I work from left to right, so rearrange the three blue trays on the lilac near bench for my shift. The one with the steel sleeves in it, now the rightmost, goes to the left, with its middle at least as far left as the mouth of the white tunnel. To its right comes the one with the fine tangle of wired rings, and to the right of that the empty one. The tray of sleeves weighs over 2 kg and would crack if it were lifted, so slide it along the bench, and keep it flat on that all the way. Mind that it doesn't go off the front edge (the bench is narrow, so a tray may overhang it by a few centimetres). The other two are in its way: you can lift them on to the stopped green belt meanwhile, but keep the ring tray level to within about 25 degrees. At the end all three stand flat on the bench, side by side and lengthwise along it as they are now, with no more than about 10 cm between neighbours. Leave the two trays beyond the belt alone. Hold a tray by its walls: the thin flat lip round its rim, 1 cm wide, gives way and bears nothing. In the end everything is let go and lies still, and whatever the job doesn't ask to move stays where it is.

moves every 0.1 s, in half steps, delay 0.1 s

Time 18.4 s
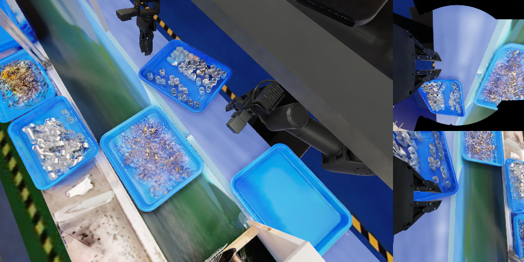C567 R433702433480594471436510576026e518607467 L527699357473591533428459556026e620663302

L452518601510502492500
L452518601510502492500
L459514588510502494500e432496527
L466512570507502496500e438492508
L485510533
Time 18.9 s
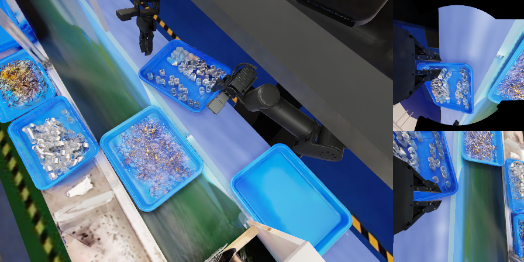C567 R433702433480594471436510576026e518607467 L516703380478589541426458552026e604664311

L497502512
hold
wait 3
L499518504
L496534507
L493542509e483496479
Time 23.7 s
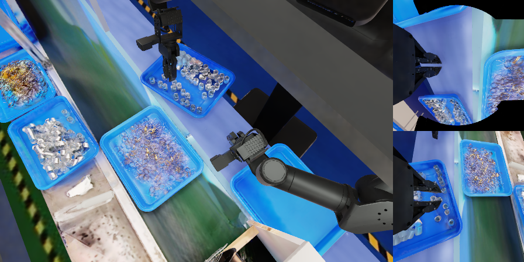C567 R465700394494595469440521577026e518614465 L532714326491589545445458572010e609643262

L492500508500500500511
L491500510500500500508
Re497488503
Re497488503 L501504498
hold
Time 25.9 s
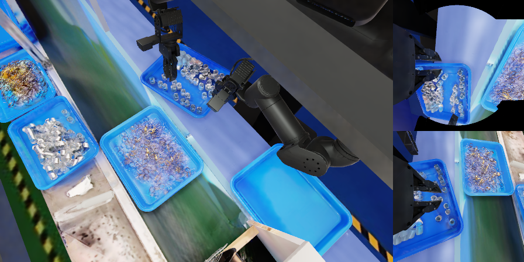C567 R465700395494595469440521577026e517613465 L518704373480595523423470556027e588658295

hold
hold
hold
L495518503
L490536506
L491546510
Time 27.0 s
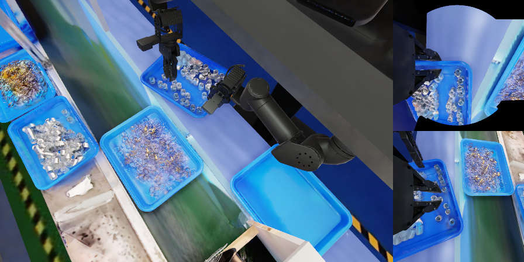C567 R465700395494595469440521577026e517613465 L514718374481596522423471557023e584657298

L501500504502500501487
L499500504502500501495
hold
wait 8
L500500494500500500495
L499500487500500500495
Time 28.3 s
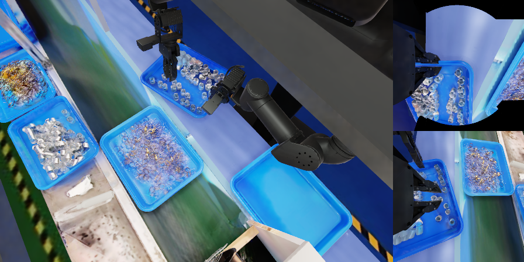C567 R465700395494595469440521577026e517613465 L514718375481595523423471557008e584656297

L499498475500504500491
L497498466500510500495
L494498455498512499500e488480453
L492498452498512501500e486476453
L492500452496514501500
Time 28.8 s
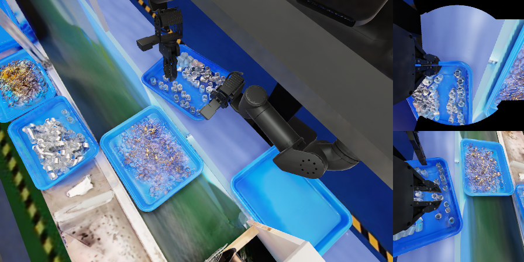C567 R465700395494595469440521577026e517613465 L514718368483595526428470562004e583654290

L494500455498514501496
L492500454498512501496
L493500450498512501496
L492500452498512501496
L493500450496512501495
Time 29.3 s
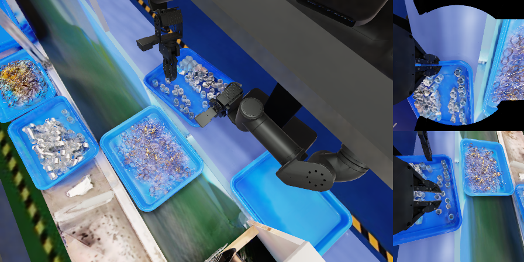C567 R465700395494595469440521577026e517613465 L513718359486595528436470571005e582649281

L491500456498512501495e489472466
L493500459498510499495e488472468
L495500472496506501495
L498502485
L500502494
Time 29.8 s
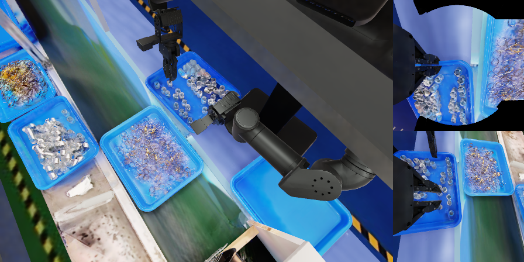C567 R465700395494595469440521577026e517613465 L512717352488595528441470575005e581645275

L500502494
L500502494
L500502494
L500502494
L500502494
L503502488
L504502485
L511502474
L517500469
L523500461
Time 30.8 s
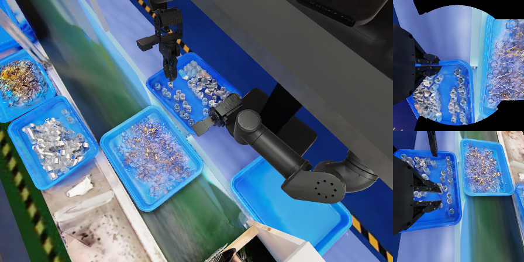C567 R465700395494595469440521577026e517613465 L514717349487595528442470575005e583644272

L527500456501502498495
L528500452
L528500452
L528500452
L530500452498502499495
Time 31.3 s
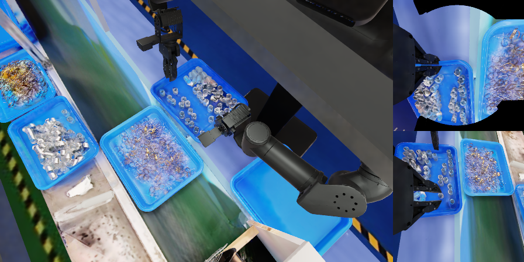C567 R465700395494595469440521577026e517613465 L520717339488595529442470576005e591641265

L532500453
L531500455
L530500458
L530500460
L524500467
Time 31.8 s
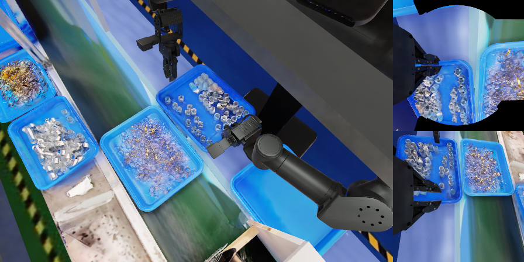C567 R465700395494595469440521577026e517613465 L527717329488595529443470576005e599638259

L520502474
L507502489498500499517e514504502
L500502500498500499517e502510507
L497502503500500500514
L497500503500500500506
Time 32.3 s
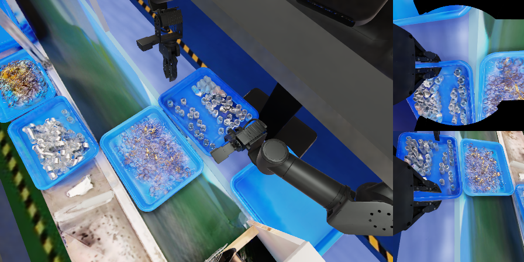C567 R465700395494595469440521577026e517613465 L529717326488595528443471577020e602637257

hold
hold
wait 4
L506472493
L510444486
L522426465496498505500
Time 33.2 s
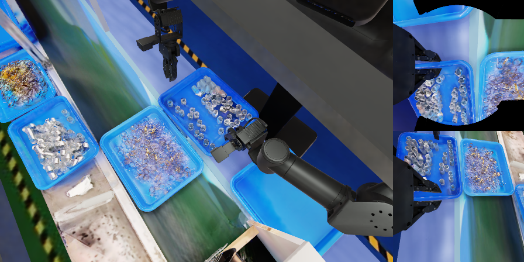C567 R465700395494595469440521577026e517613465 L531712325489596527442471577021e607635255

L533422447493498509500
R520500479 L557440422488496513500
R541502457501500498500 L568458403484494520500
R566504433500498494500e479498494 L580470398482492520500
R577502417500496492500e467498491 L582470398482492520500
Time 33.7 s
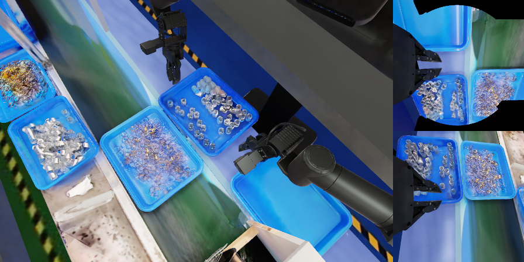C567 R471700387495595469441522578026e515613464 L544699303474596515443473577021e630620250

R590504413503496490500 L581470400482492520500e648406520
R589502410502496492500 L584470397480492519500e639392536
R591502409500496492500 L586472399480492519500
R591502409500496492500 L586472397481492517500
R591500409500496492500 L586474399483490516500
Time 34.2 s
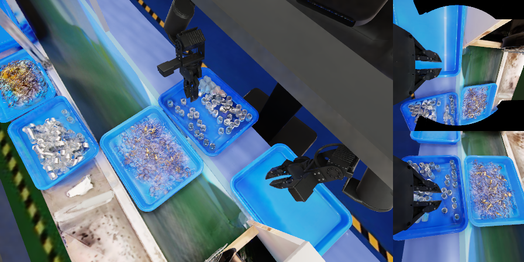C567 R493701364502596471442524578026e505617458 L563691276454589495443475578021e661593258

R589500408500494492500 L586474399481490517500
R588498406500494492500 L588476400481490517505
R586496399498496493500 L590478400483490516505e516402554
R587494393496498493500 L589480396483490516505e504424538
R587496395496498491500 L590482400484490514500
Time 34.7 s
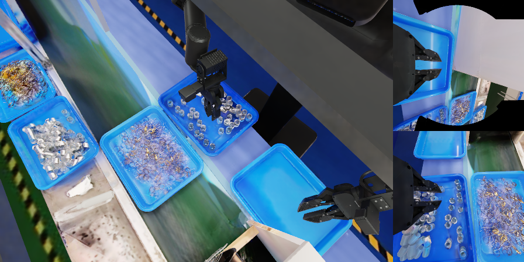C567 R515702343508596474442526577026e500635441 L582682249439576477442477578026e673569273

R590496398496498491500e524588399 L576486419486490513500
R589498402498498493500e520570396 L559490437489492509500
R592500407499496496500 L531496469495496505500
R594502408499496496500 L513500489
R597504411500498494500
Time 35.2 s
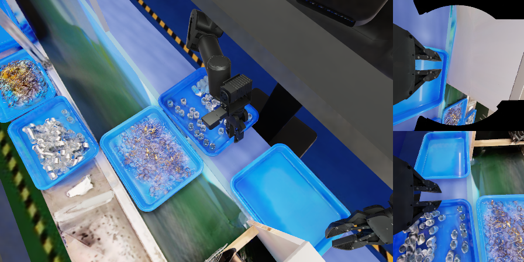C567 R537702320514595473443530577026e507654416 L593680236435569468440479577027e674564277

R592506415
R575506431
R562504447
R533502470
R511500489
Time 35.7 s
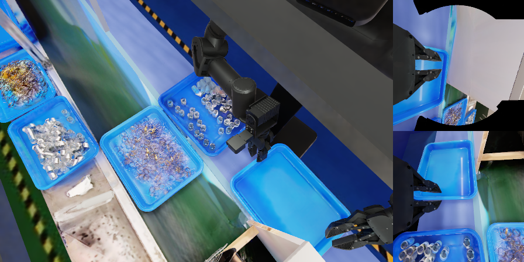C567 R554704304516595473443531577026e510659398 L594680236435569468440479577027e674564277

hold
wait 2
R502516499
R506534500
R511544499
R513546497e487494494
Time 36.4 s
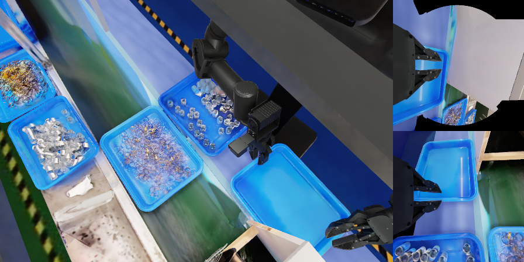C567 R555709303515595473443531577026e510659396 L594680236435569468440479577027e674564277

R512542495e485494488
R504540493
R501526496500500500473
R502508499501500498474
R502500501501500498483
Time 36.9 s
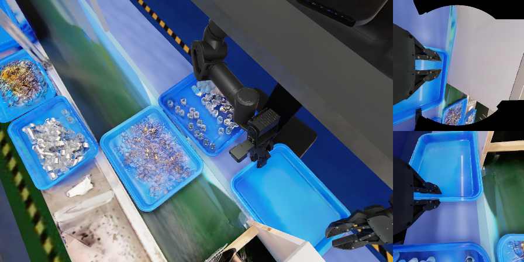C567 R557716302516595473444531577003e509659394 L594680236435569468440479577027e674564277

hold
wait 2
R500480500
R500462500
R500438494
R498426491e475488479
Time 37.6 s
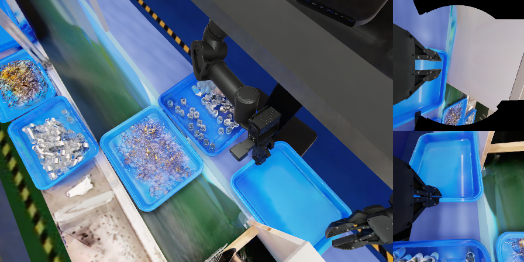C567 R556711304516596476444529577003e508658393 L594680236435569468440479577027e674564277

R501430488e470484473
R498440491
R501468496
R499486496
hold
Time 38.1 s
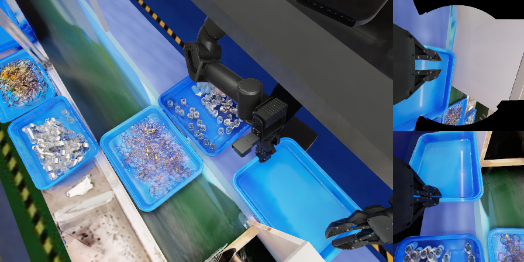C567 R557700302516595474444530577003e503655389 L594680236435569468440479577027e674564277

hold
R501496498
R501496498
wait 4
R482500522
R464500546
R441504577
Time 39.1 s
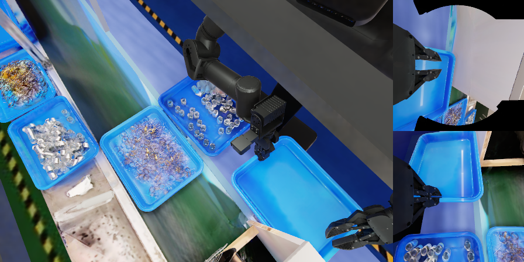C567 R553699306516595474444531577003e499652396 L594680236435569468440479577027e674564277

R428502596e429444607
R417504606e423422620
R413502607499500502498
R412502610 L485504523502500499500
R413504613 L469510545505502495500
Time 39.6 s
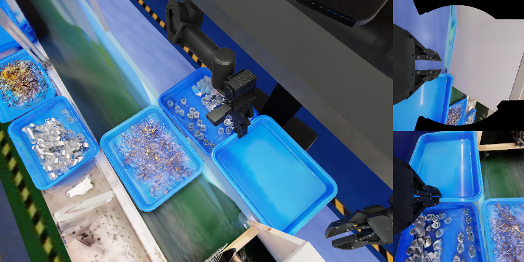C567 R534700332517594472444533576003e485633423 L593680236436569468439480577027e674565276

R413504613 L448516577508504494500
R410504614 L433518592510504494500
R410504614503498503498 L426520604512504495500
R410504614 L426518604512504495500
R410504616 L425516606512504495500e476564446
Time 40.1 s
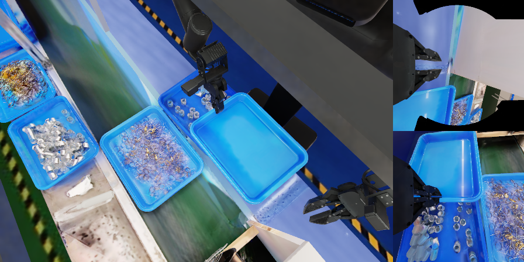C567 R513700358518594471443534575003e481597444 L579686258441576474439478576027e672574270

R407506618 L426518604512504493500e468580442
R411506621e521372500 L429520609514504494500
R413506621e520390489 L427516606512504495500
R413506621504500501498 L428516605512504495500
R413506619 L425516606512504495500
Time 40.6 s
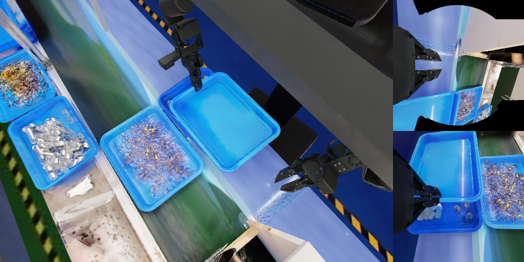C567 R492700385518594470442534574003e485568447 L563692283447583482438476575027e661598259

R413506621 L424518602512504495500
R413506619 L425520600512504493500
R415504620 L426524596512502493500
R415504620 L426524596512502493500e411624536
R415504620 L429528592512502493500e416612549
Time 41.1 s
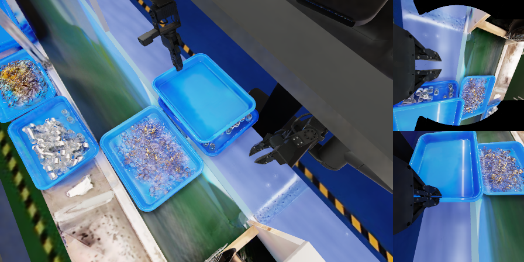C567 R470700413517594471442534574003e487561446 L545698307453588492437474573027e641630258

R416504618 L431532591515502492500
R416506616502502499498 L444528574512502493500
R416506616 L454522556508502494500
R419506615 L476512529
R420504611 L489502509
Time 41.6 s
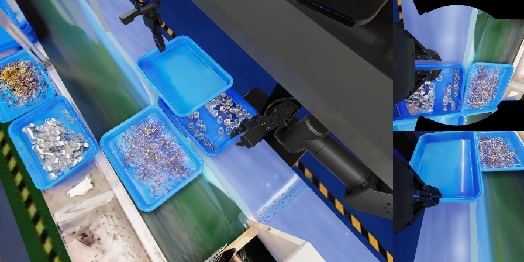C567 R449701441518594471442534574003e485568447 L532704324459591501437471572027e625647267

R434504590
R446504568
R472504536
R488502513
hold
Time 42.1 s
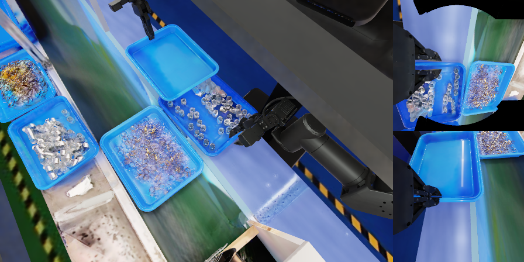C567 R439701454518594472442533575003e482578447 L532704324459591500437471572027e623648268

hold
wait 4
L497516503
L494532507
L495542511
L494544513
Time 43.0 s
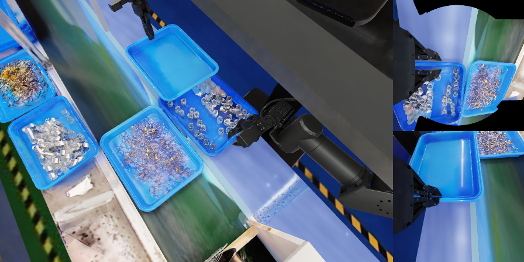C567 R439701455518594472443533575003e482578447 L531709325458591500437471572027e622649269

L494544513
L494542513
L500526508500500500483
L503508505500500500483
L501502504502500501487
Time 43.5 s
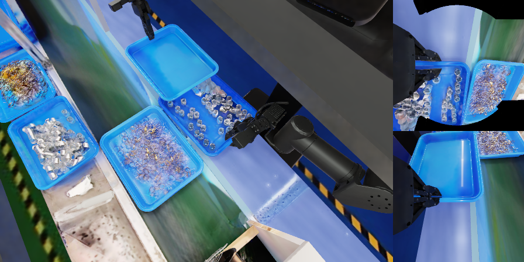C567 R439701455518594472443533575003e482578447 L529716326459591500437471572015e621651272

hold
hold
hold
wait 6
L506500493500502500494
L509498488500502500494
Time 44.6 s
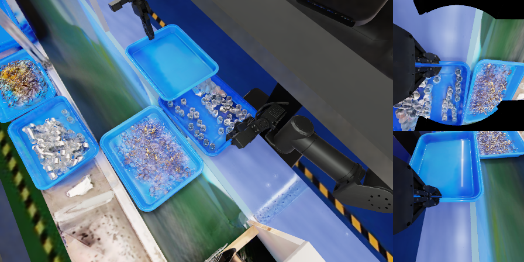C567 R439701455518594472443533575003e482578447 L530717327458591501437470572008e623650271

L518496480498502499492
L525498470
L533500461498502499500
L538500459
L541498455498504499496
